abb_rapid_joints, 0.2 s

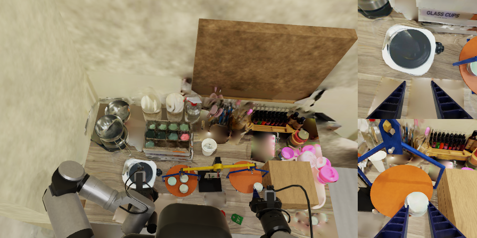R joints 9 -94 44 -134 48 43 28, 339 -333 170, 87 12 -48, 16 -99 5, 31. L joints -76 54 -100 -140 25 91 -35, 311 154 132, 57 8 -82, 14 -99 0, 46. Camera 31 14 1301, 48 1 -88, 7 -100 2
T_ROB_R: MoveAbsJ [8.9,-93.5,43.6,-134.0,47.7,42.5,28.1], vmax, fine, tool0;
T_ROB_R: g_MoveTo 31.2;
T_ROB_L: MoveAbsJ [-75.8,54.0,-100.0,-140.2,24.9,91.1,-35.2], vmax, fine, tool0;
T_ROB_L: g_MoveTo 45.6;

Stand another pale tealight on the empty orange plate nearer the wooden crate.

T_ROB_R: MoveAbsJ [2.1,-89.6,43.4,-130.4,41.4,35.3,22.7], vmax, fine, tool0;
T_ROB_R: g_MoveTo 20.0;
T_ROB_L: g_MoveTo 45.9;
